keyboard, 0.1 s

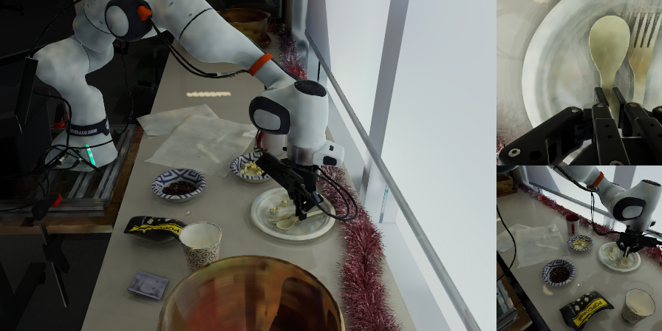R 132 707 901, 0 100 0, -53 0 85, 11. Camera 738, 0 53 85, 100 0 0

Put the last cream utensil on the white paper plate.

> x11
